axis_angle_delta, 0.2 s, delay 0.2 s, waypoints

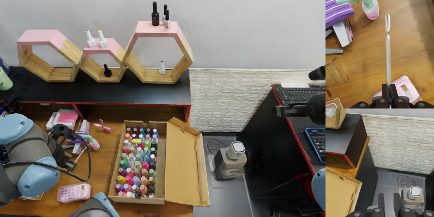R 384 -335 373, 56 19 -81, 22 -97 -8, 16. L 270 363 136, 4 -1 -100, -37 -93 0, 5. Camera 69 -7 797, 59 3 -81, 4 -100 -1

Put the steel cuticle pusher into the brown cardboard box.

right position: 1.8 4.2 -11.6; rotation: 0.31 -0.46 0.83 23.5; gripper: 0.0
left position: -0.7 -7.9 2.3; rotation: 0.00 0.01 -1.00 27.8; gripper: 0.0
